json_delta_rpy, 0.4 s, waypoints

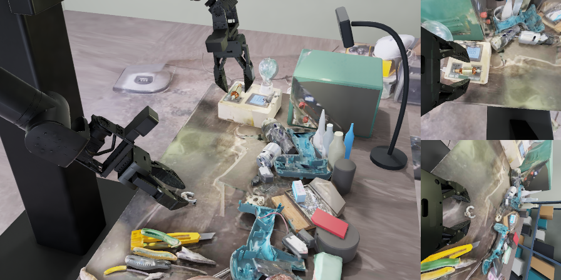R 217 -121 11, 67 30 -68, 47 -88 7, 58. L 226 289 72, 17 1 -99, -99 -1 -17, 52. Camera 498 -788 673, -26 78 -57, 95 31 0

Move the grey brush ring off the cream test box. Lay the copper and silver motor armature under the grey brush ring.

{"right": {"position": {"x": 3.5, "y": 0.8, "z": -2.2}, "rotation": {"roll": 0.1, "pitch": -0.2, "yaw": 0.0}, "grip": 0.60}, "left": {"position": {"x": 0.8, "y": -0.5, "z": 0.3}, "rotation": {"roll": -0.2, "pitch": -0.2, "yaw": 0.0}}}
